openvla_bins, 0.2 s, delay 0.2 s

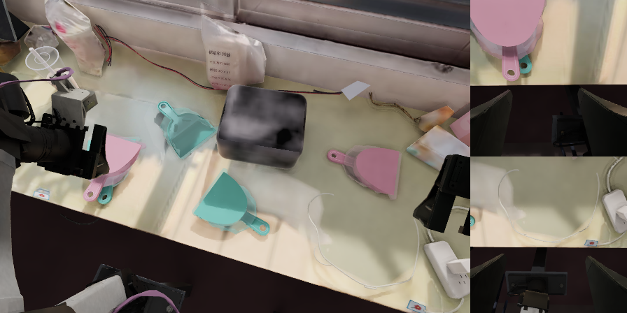R 327 94 393, 14 -4 99, 96 27 -13, 87. L -307 15 550, 13 -1 99, 97 22 -13, 71. Camera 702, 0 -43 -90

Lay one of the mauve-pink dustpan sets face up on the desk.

128 128 128 128 128 128 255 115 137 144 129 128 128 206
